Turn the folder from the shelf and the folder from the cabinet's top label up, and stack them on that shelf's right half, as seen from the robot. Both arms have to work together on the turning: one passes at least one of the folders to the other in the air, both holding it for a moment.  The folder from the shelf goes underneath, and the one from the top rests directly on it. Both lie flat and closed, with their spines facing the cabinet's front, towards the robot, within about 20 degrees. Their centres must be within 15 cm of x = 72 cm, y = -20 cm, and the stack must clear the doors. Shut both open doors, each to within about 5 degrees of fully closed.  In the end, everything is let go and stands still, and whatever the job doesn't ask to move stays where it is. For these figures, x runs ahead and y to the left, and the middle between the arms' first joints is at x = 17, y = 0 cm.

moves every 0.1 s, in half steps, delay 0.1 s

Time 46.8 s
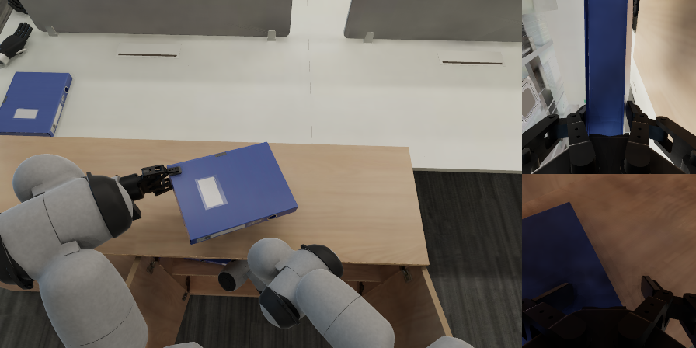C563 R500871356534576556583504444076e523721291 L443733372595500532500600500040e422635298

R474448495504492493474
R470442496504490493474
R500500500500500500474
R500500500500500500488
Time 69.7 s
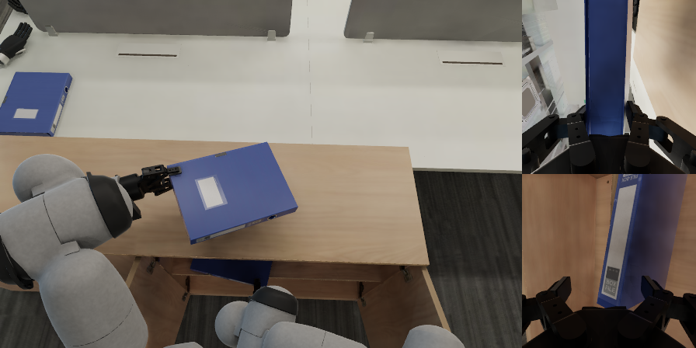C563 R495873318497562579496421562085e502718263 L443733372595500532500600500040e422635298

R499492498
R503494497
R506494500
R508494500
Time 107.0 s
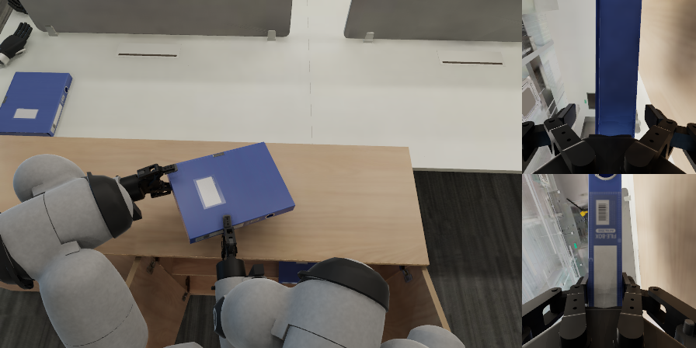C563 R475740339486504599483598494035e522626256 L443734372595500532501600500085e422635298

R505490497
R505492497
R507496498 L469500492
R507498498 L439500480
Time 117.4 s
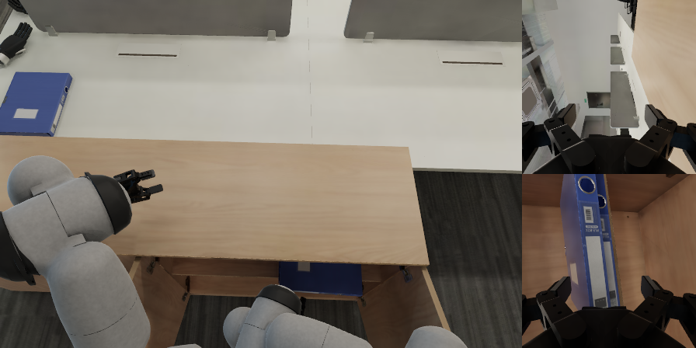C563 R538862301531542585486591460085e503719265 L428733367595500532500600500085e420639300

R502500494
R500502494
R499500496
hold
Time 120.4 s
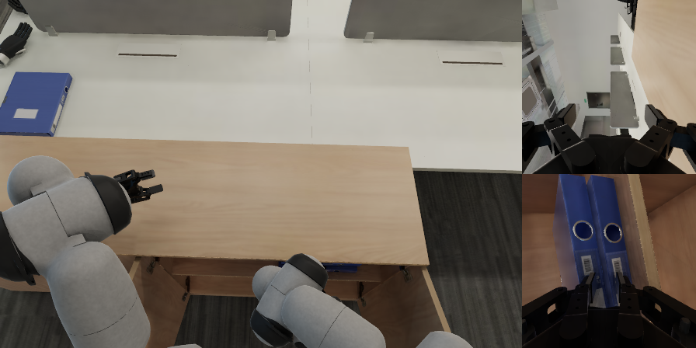C563 R561866335530546583481589458026e516721284 L428733367595500532500600500085e420639300

R495498447493494496500
R489496446493492496500
R487490437493492496500
R488482441495494497500e485478500
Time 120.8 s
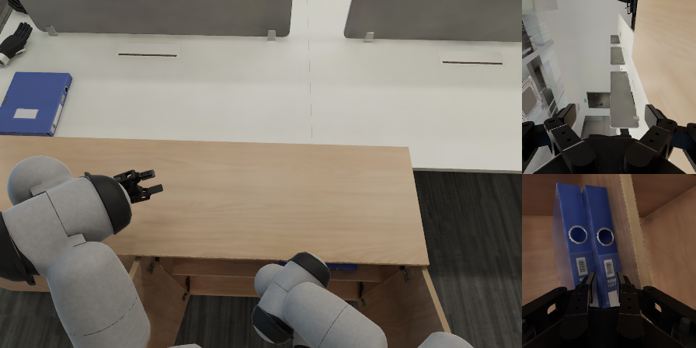C563 R560867328530547583482588456026e517721285 L428733367595500532500600500085e420639300

R489476446495494497500e485476500
R492476461497496497500
R494474467
R492474473
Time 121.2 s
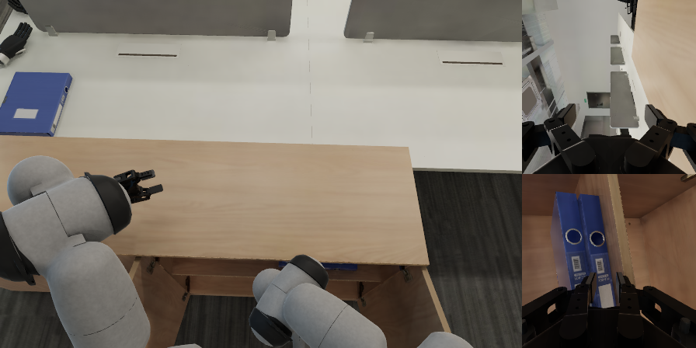C563 R558867321529547583483588456026e516721284 L428733367595500532500600500085e420639300

R492472473
R494472476
R494472476e490470508
R495472478e492472508
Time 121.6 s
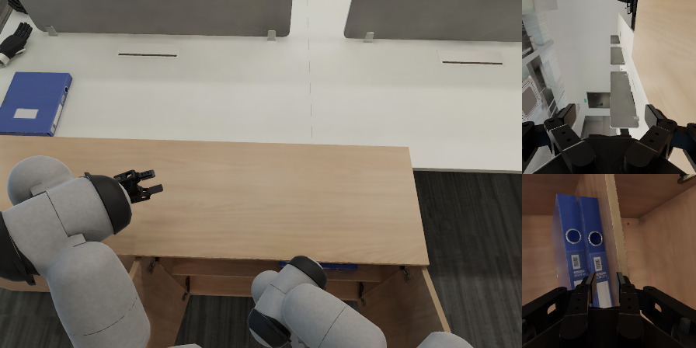C563 R557866318529547583484588455026e515721283 L428733367595500532500600500085e420639300

R497474479
R497476479
R500476485
R500478492
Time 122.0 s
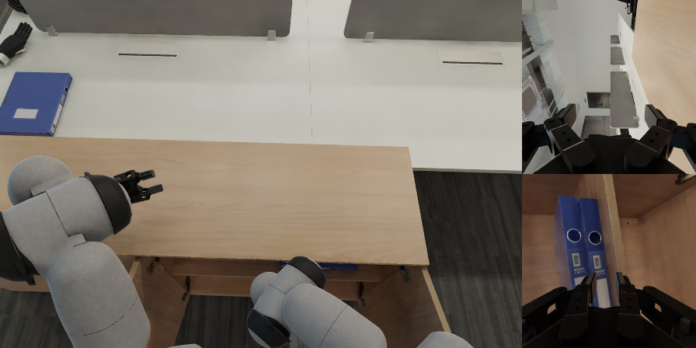C563 R557865315528547583484588455026e514720283 L428733367595500532500600500085e420639300

R501478496
R502478499
R502478499
R503478497
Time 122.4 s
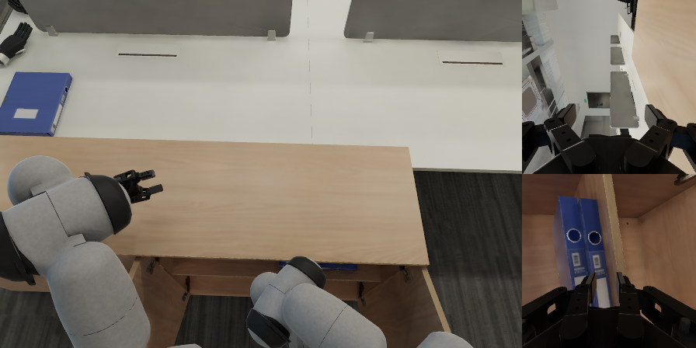C563 R557865315528547583484588455026e514719283 L428733367595500532500600500085e420639300

R502480499
R501486498
R500494500
hold
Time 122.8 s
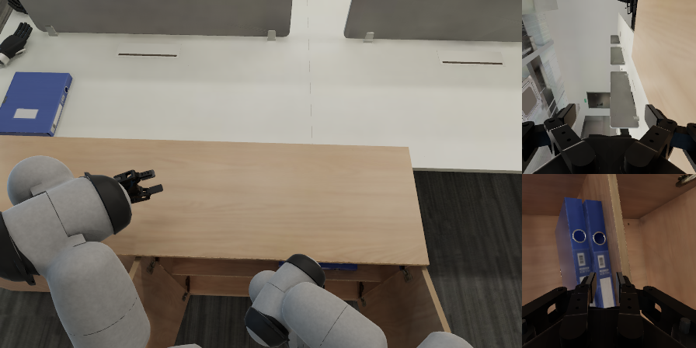C563 R557862315529548583485588455026e513717284 L428733367595500532500600500085e420639300

R502506499
R502508499
R502508499
R502508499
R502508499
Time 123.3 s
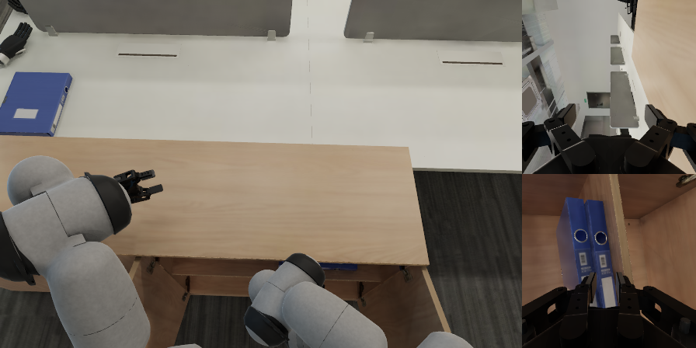C563 R557862314529548583485588455026e513717284 L428733367595500532500600500085e420639300

R502508499
R502506501
R502506501
R502506501
R500506500
R500506500
R498506501
R498506501
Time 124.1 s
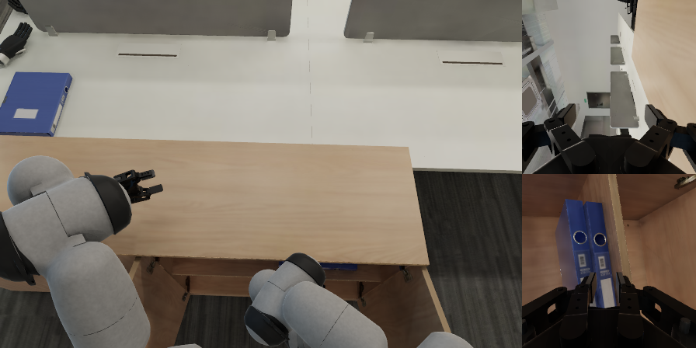C563 R557862314529548583484588454026e513717284 L428733367595500532500600500085e420639300

R498504501
R498504501
hold
hold
hold
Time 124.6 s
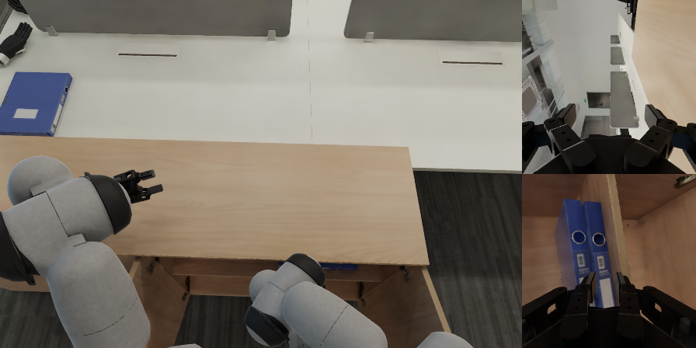C563 R557863314529548583484588454026e514717284 L428733367595500532500600500085e420639300

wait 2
R507460496501528502500
R517422492505556505500
R524384486505580505492
R527352482504590507492
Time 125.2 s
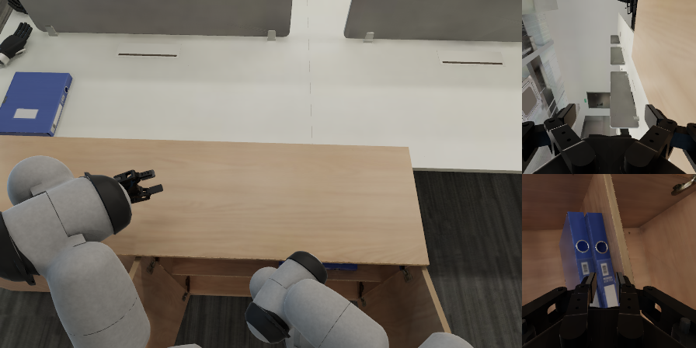C563 R559858313544546577474589462026e516711288 L428733367595500532500600500085e420639300

R536328472502594507488
R548314459500594506500e550302577
R557308440499594504492e562298564
R562306427499592504500
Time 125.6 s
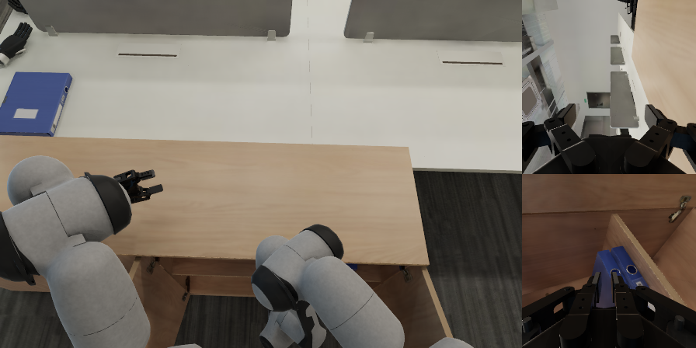C563 R565837310575545548456589485014e522691299 L428733367595500532500600500085e420639300

R565308416501590502492
R567310408503590503500 Le508506508
R570316406503590503491 Le510506509
R570320405505590503495
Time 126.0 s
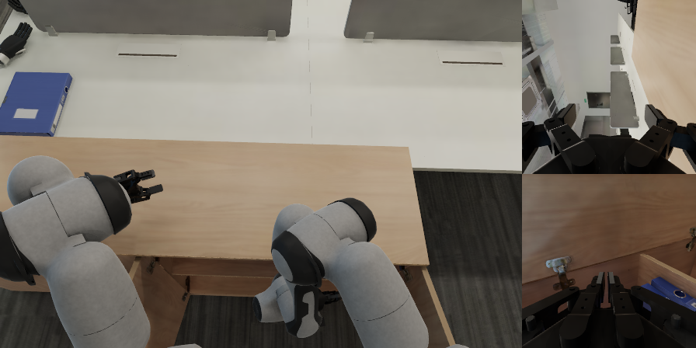C563 R573813299589544509455589511006e535668305 L428733367595500532500600500085e420639300

R571330411508590502495
R570340415508590500500
R567356424510590501500 L504500501
R563372432510590501500
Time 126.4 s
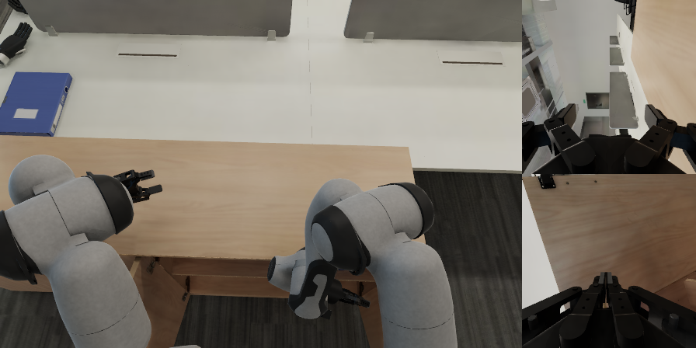C563 R583792289584544469468588536002e552648304 L428733367595501531499600500085e421639300

R560388445510590501499 L468524463498498508480
R561400454510590501499 L436544421496496515480
R563412465511590499499 L411560382493496525461
R562420468511592499499 L403568357492498529476
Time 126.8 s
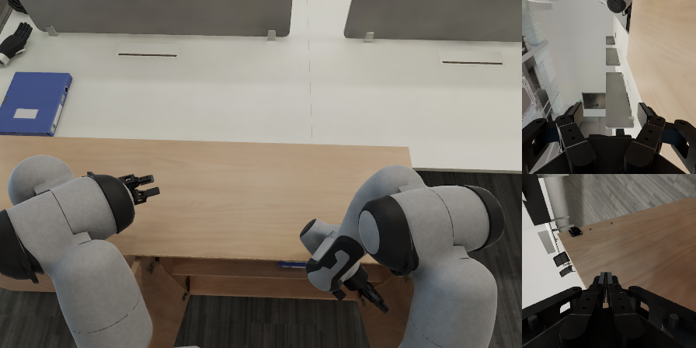C563 R592779285561547436491584553002e569634298 L421737360595507532494600497064e420639300

R558428474510592501499 L405566349494498531460
R554434481512590503499 L409566350494498531475
R554440489512590503499 L412568351493498533460
R553442495514590504499 L416570352493500533473
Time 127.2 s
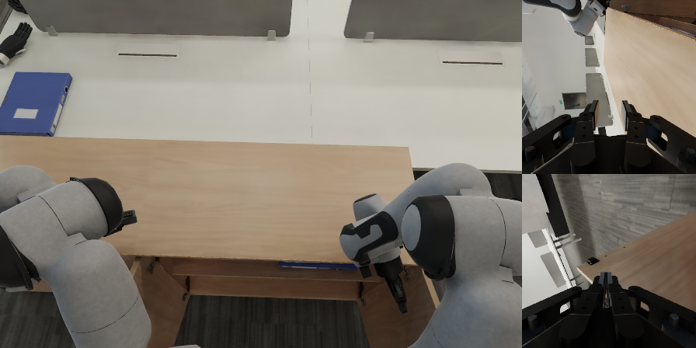C563 R602771284525552418519580557002e582627290 L405746338592524532478597492023e416639298

R550448497513592505499 L421576351493502535476
R550452498513592507499 L423582352491504535491
R550458498514590508499 L425588350490506537500
R549464500516590508499 L427592351489506536500
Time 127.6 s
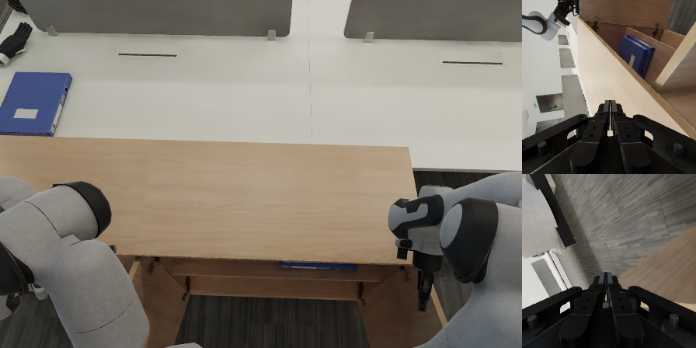C563 R613766285484559421544576548002e594624283 L392757317585542531461591486001e413639296

R549474500516590510499 L432596354489508534500
R549480500516590510499 L440598358488508532500
R552488499518590511499 L466608386490508524499
R554498499518590511499 L490620411494508517499
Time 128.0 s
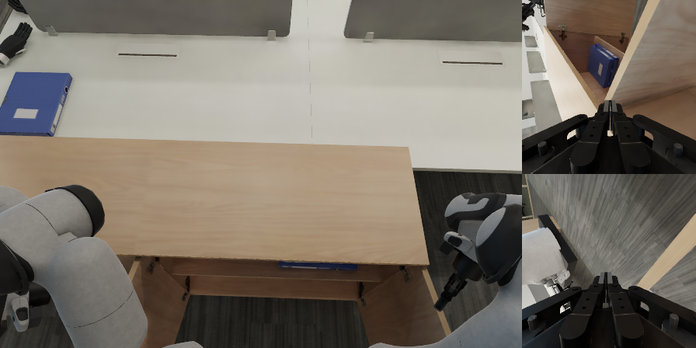C563 R623764285449565444562573529002e604624277 L381770298577558527445582481001e409644298

R554510499517590513499 L524628440496508509499
R556520498517588513499 L547636461499506504499
R560530499517588515499 L543602476e472554513
R563536498517588515499 L529566483e479530503
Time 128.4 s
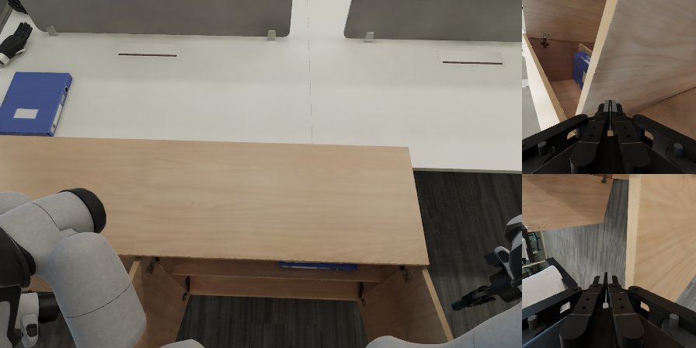C563 R634766285428567481568573504002e614626270 L385786292576561523442579480001e406651301

R563544498515584514499 L511532488
R561548497515580512499 L497510497505498503499
R533568498513560512499 L494504498507498504499
R508586500510542509499 L494504500507498504499
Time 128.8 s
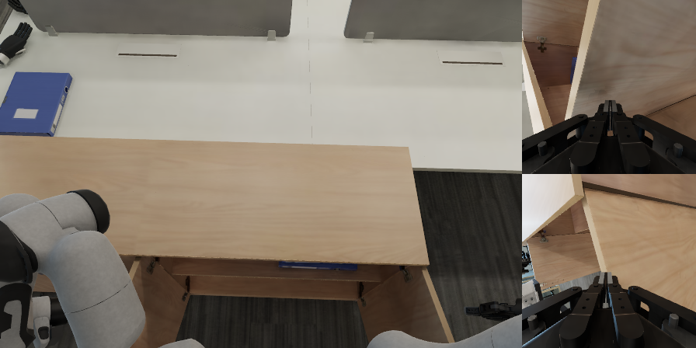C563 R645773283426564519561577481002e625633266 L386789290576561522442579480001e405655302

R474606504507520506499 L498504501506498502499
R450618508503508503499 L501500504
R453588513 L502498507
R465552514 L502496507
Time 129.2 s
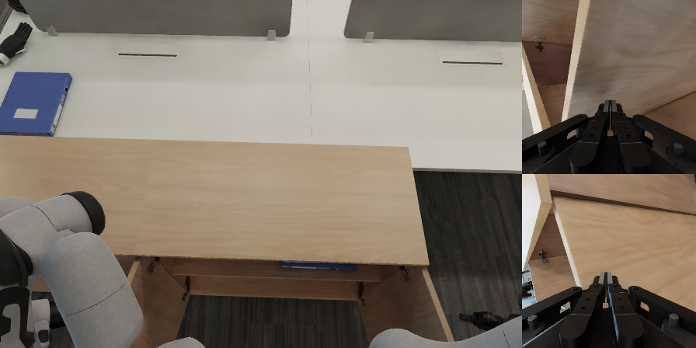C563 R642788281427562527558578476002e632641266 L386791290576561524442579481001e403655301

R484518512 L503494505
R496498514 L502496501
R501490513 L502498499
R496490509 L503500495
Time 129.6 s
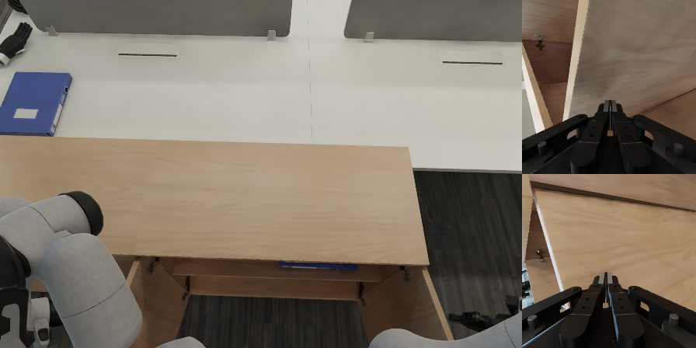C563 R641791282426562527558578477002e634644268 L385790291575561524442579482001e403654300

R490492506 L505500495
R489492503 L505500495
R489492501 L505500495
R487494501 L503500495
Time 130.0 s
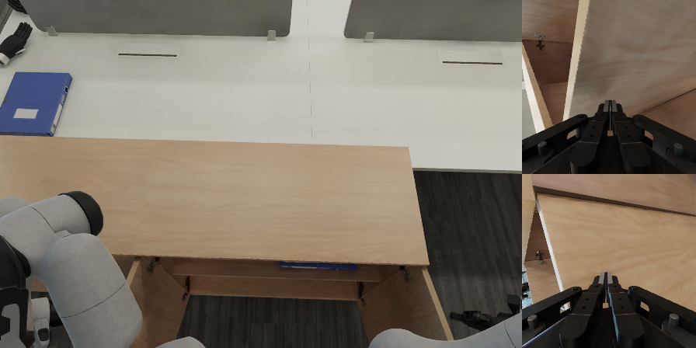C563 R641791283427562528558578477002e634644268 L386790291576561524442579482001e403654300

R490494499 L503500497
R492496498
R496498499
hold
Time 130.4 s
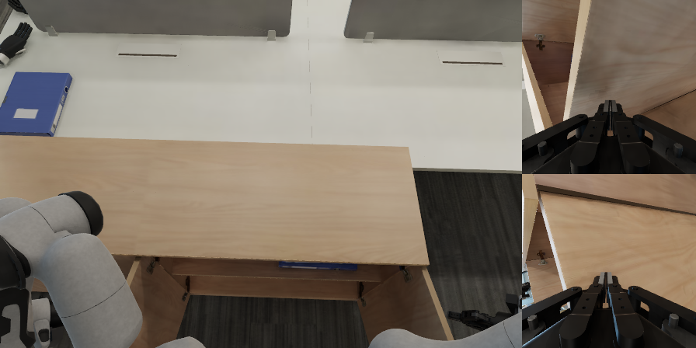C563 R640790283426562528558579478002e633644268 L386790290576561524442579482001e403654300

hold
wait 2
R489502493502498501499 L516498496498504501499
R478500490 L529498493498506501499
R472500489 L534498490498504501499
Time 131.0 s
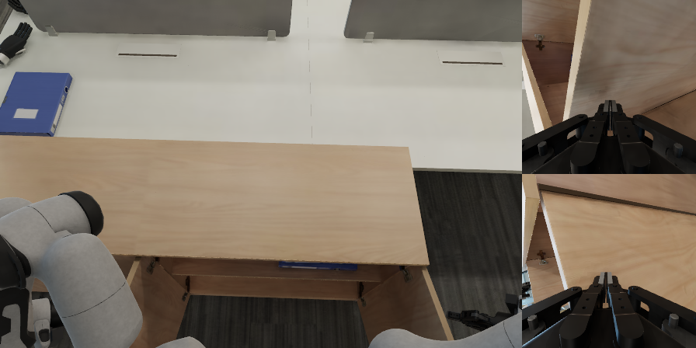C563 R639790282426561528557579479002e633643268 L387790290576561523442579481001e404654301

R472500489500502500499 L534496490500500500499
R476500490 L529494491
R480502491499504498499 L525494492504494501499
R478502490499506498499 L527494492504494501499
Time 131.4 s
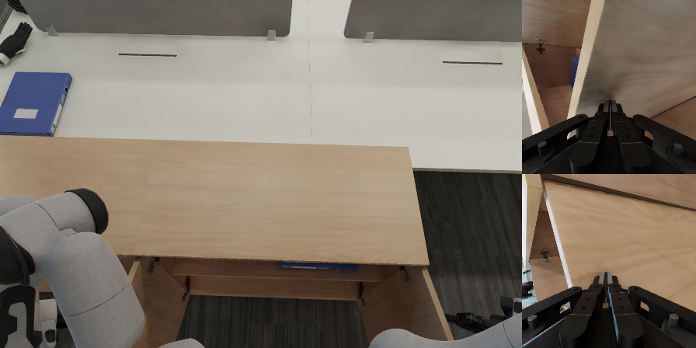C563 R635790281426560529556580478002e633642268 L391790288576561522442579480001e406653301

R472502489499506498499 L531496492503492503499
R462502486499508498499 L539498494505490503499
R454502486499510498499 L545498493505488503499
R444502485499512498499 L555498494505488503499
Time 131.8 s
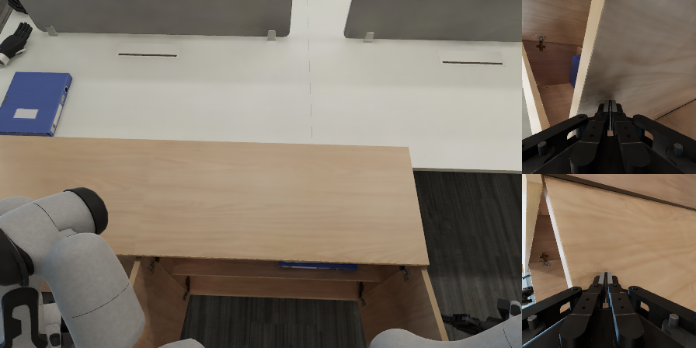C563 R631790281427561532556579476002e632641267 L395790287575561525443579477001e407651301

R436502485498512499499 L564498492506486502499
R424502489498514499499 L576498495506484502499
R416502491498516499499 L583498497506482502499
R410500497498516499499 L590498503505482503499
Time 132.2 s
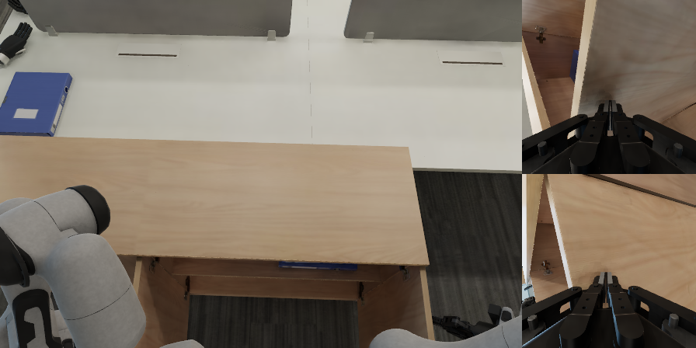C563 R623790280431561539554579471002e630638266 L404790286573561531445579472001e409648301

R404500502498516499499 L594498506505482503499
R404500510498516499499 L594498514503482503499
R405498517498516499499 L592498520503480503499
R409498524498518499499 L588496527503480505499e527466491
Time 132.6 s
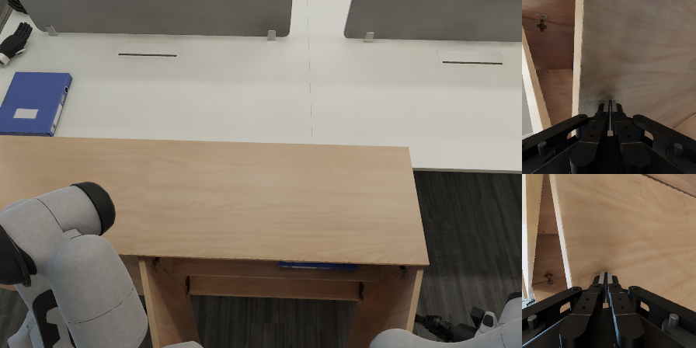C563 R610791282435561546551579466002e628636266 L417790287569561539449579467001e412645300

R414498529498518501499 L585496532505480505499e527466491
R421496535498516501499 L576494540505480505499
R426496539498516499499 L570494547505480505499
R433496545498516499499 L565494552505480505499
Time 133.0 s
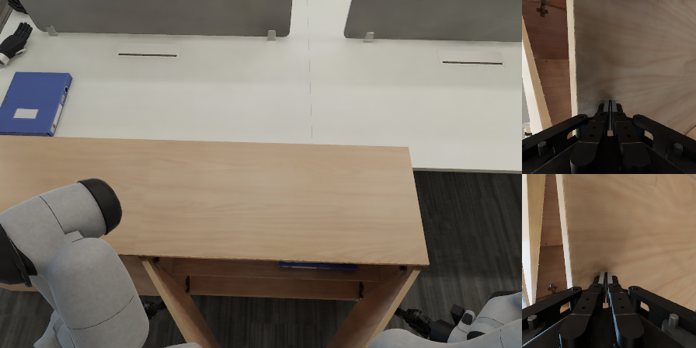C563 R598791287441561552546579460002e626635268 L429791291564562546452579461001e416642300

R434496549498516499499 L562494555505482503499
R437496554500516500499 L561494561505482503499
R439496559500514500499 L558494564505482503499
R442496564499514502499 L552494569503480503499
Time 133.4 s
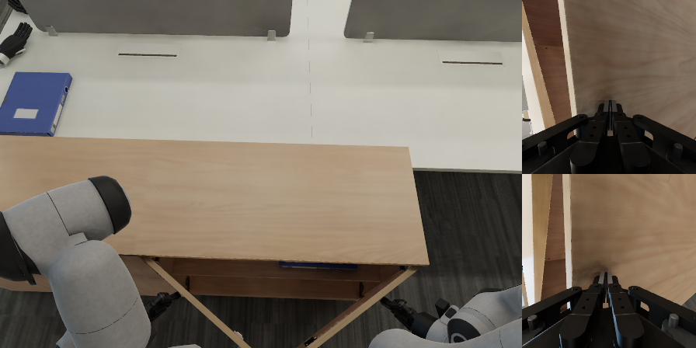C563 R591790295448562559542579455002e625635270 L438791299559562552456579457001e421639301

R445498568499514502499 L547494574503480503499
R451498570499512502499 L538494576503480503499
R458498566499510502499 L529494573501482502499
R468500554499506502499 L519494563502484501499
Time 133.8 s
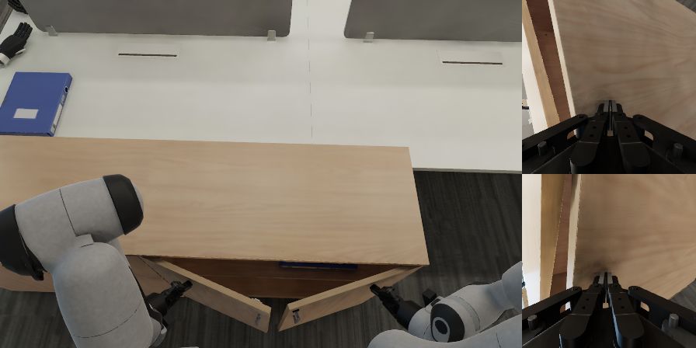C563 R584790304454562563537578450002e622635274 L445791307553562558459578454001e426637301

R478500546499506502499 L510494556502486501499e513484491
R488502540499506502499 L503494550502486501499e506486491
R492502537499506502499e481504524 L496496547501486502499
R498504532e481504524 L491496541501488502499
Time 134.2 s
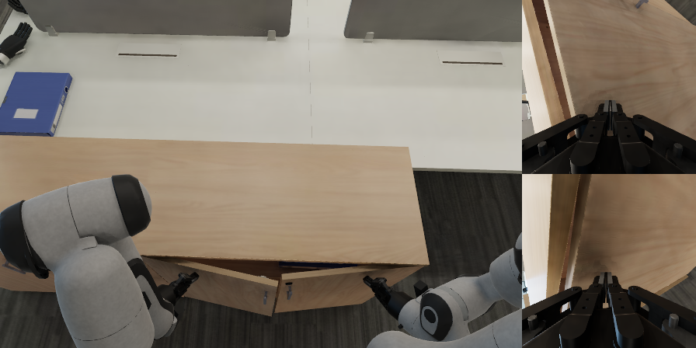C563 R581790309456562564535578449002e619634277 L449790312551562559461578452001e429636301

R498502532502504501499 L488496538501488502499
R502502533 L488498540502488501499
R505502536501506502499 L489498543504488501499
R508502531501506502499 L488498540504490501499
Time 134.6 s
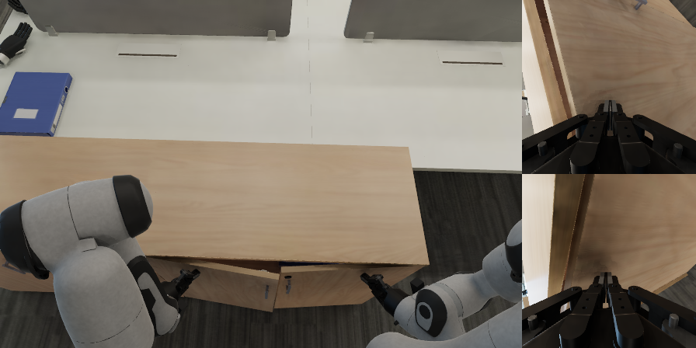C563 R579790311456562565535578448002e617634279 L449790314550562560462578451001e429635300

R508502533501506502499e480502522 L488498540504490501499
R506500534501506502499e477502523 L487498542504490501499
R506500533 L488498540504490501499
R505500528 L486498538503492503499
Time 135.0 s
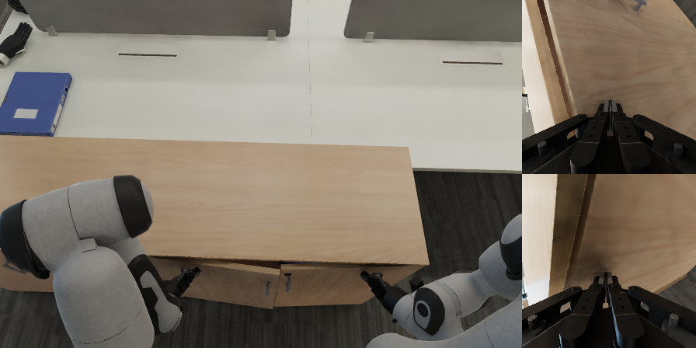C563 R579790313458563566535578448002e616634281 L450790315549562561463578450001e430635300

R508500525 L487498536503494503499
R509500521 L485500533501494502499
R511500521 L486500531502494501499
R509500521 L486500531502494501499
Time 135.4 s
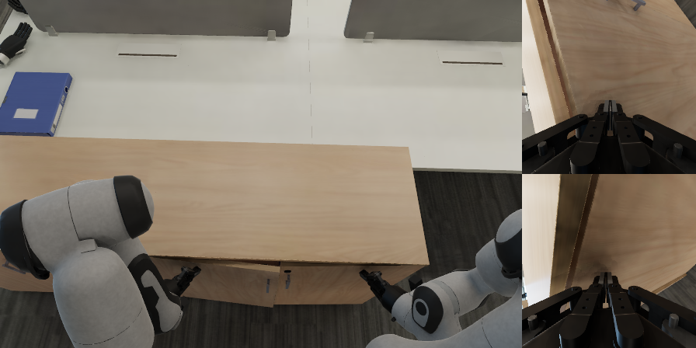C563 R579790313458562566534578448002e615634282 L450790316548562562463578450001e430634300

R510500519 L486500529504494501499
R508500517 L488500524
R505500512 L492500514
R504500507 L497500505
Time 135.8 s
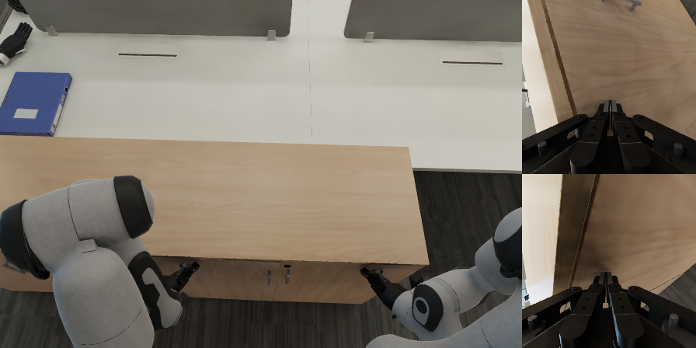C563 R580790315458562566533578447002e614634282 L448790320546562563464579450001e430634300

R504500507
R504500507
R515496489502500501524 L488496484500500500524
R523492475502500501524 L478492472500500500524
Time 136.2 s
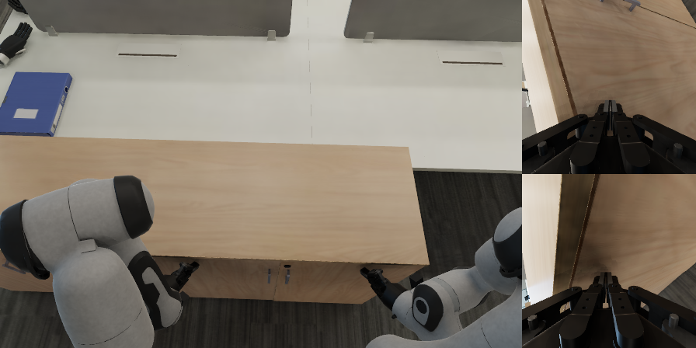C563 R580790315458562566533578447002e614634282 L448790320546562563464579450002e430634300

R527490466502500501524 L473488462500500500523
R520486470502498501512 L478486465502500499511
R512482468501498502526e500486484 L485484463503502497526
R505482464501496502526e498484483 L491482463503502497526
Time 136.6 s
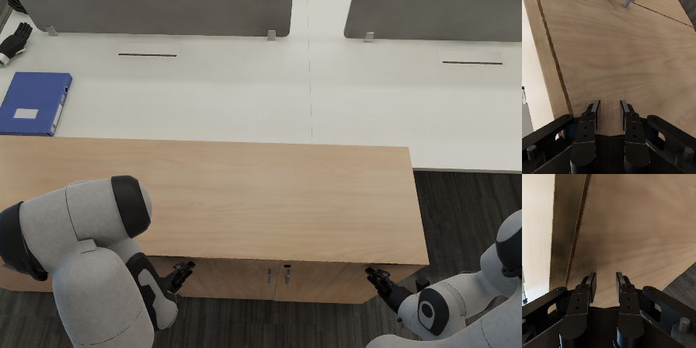C563 R586790313461563567533578447026e615634281 L443790317544563563463577448026e429634300

R498482460501494504526 L494480461503504497525
R492482459501494504515 L495480462503504497516
R488482460499494504500 L497478464505504497500
R485482461499494504500 L497478464505504497500
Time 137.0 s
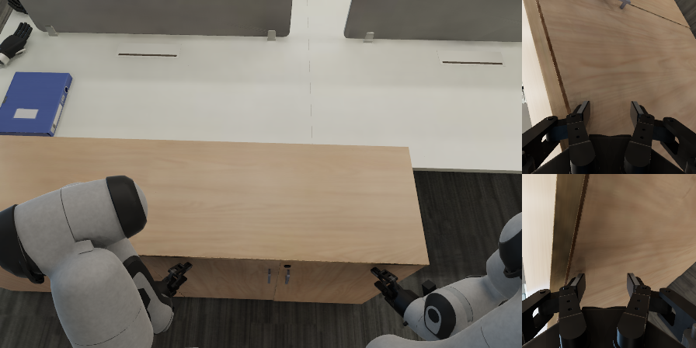C563 R589790310461562568533578447052e615633280 L441790314545564563463577448051e427634299

R487480462501494504500 L497478464505504497500e467488477
R487482464501494504500 L498480467505504497500e469488477
R486484467501494504500e494488490 L501482471505504497500
R483484471501494504500e494490492 L504484476504504499500
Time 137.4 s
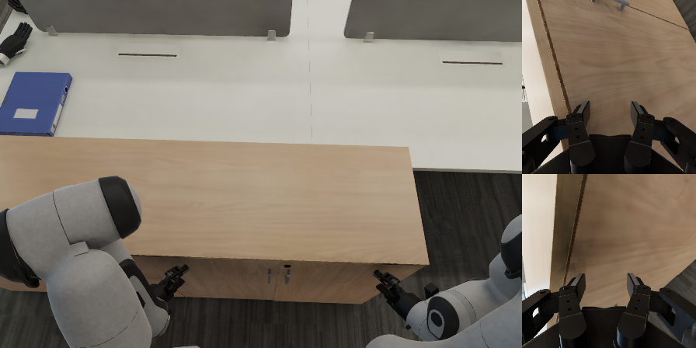C563 R590789308461562568533578447052e615633279 L439789313545563563465577448051e425633298

R480486474499494504500 L510486478504504499500
R475488477498494506500 L512486478504506499500
R474486479498494506500 L512486478504506499500
R476488479499494504500 L509488482504504499500
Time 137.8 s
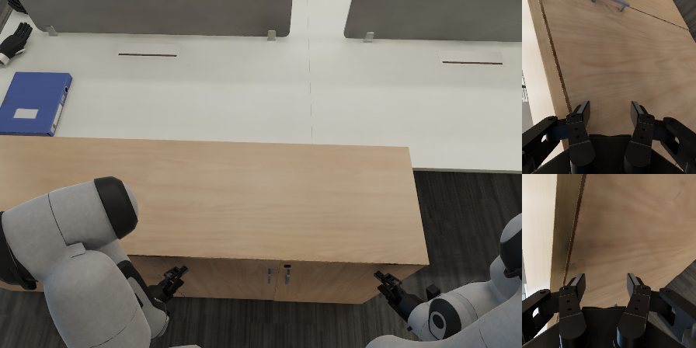C563 R589789308460562568533578447052e615632279 L440788311546563563464578448051e424633297

R482488481 L505490489
R489492487 L501492496
R496494493
hold
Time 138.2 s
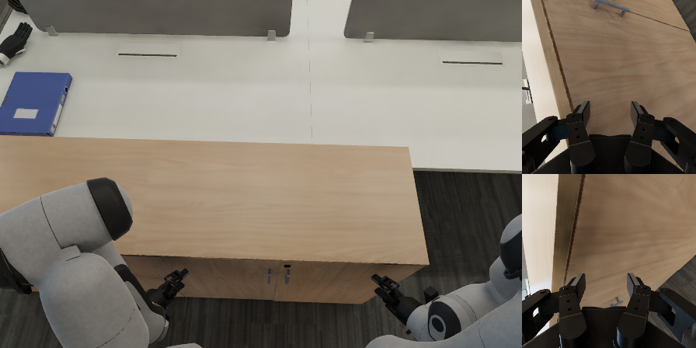C563 R587787305458562567533579448052e614631278 L441787309546562564464579450051e423632296

hold
hold
R502504501
R502504501
R502504501
R502504501
R502504501
R502504501
R502504501
R502504501
R502504501
R502504501
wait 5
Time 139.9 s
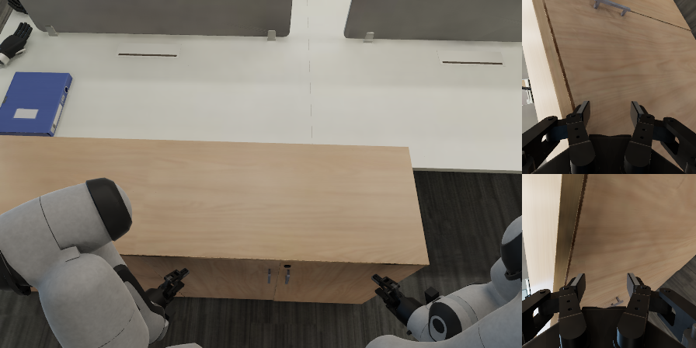C563 R587787305459562567533579448052e614631278 L441786310546562564464579450051e423632295

hold
hold
hold
hold
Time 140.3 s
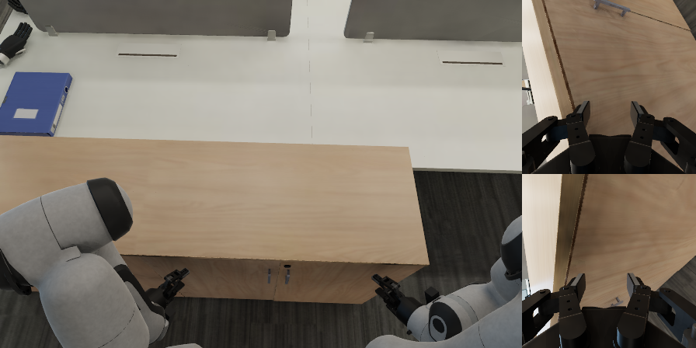C563 R587787305458562567533579448052e614631278 L441786310546562564464579450051e423632295

hold
hold
hold
hold
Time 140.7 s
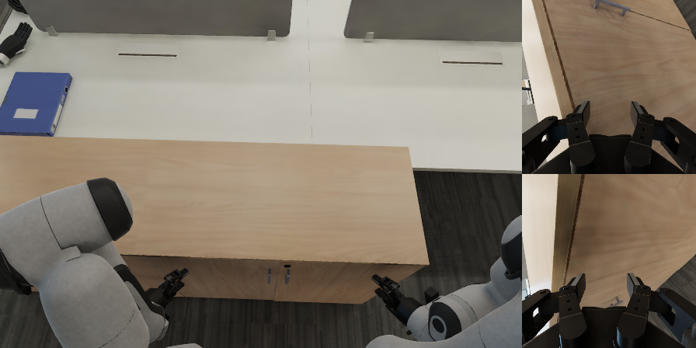C563 R587787305458562567533579447052e614631278 L440786310546562564464579450051e423632295

hold
hold
hold
hold
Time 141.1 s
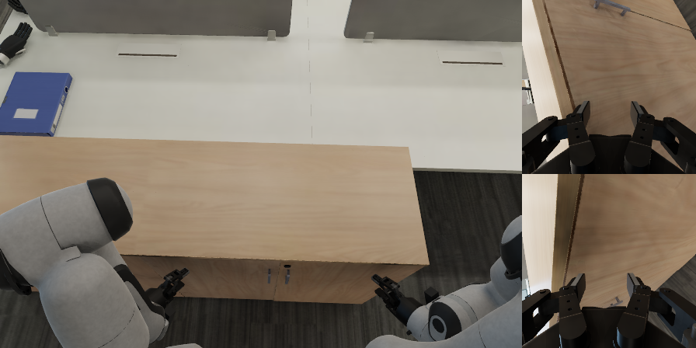C563 R587787305458562567533579447052e614631278 L440786310546562564464579450051e423632295

done
